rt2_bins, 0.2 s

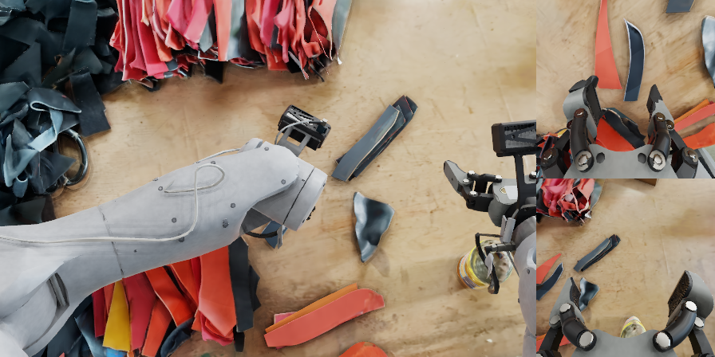R 462 -237 205, 81 14 -57, 16 -99 -2, 121. L 430 40 64, 18 -3 -98, -44 -90 -5, 61. Camera 191 50 1025, 27 1 -96, 4 -100 0

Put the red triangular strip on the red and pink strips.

0 128 128 128 128 128 128 0 131 137 127 123 131 129 124
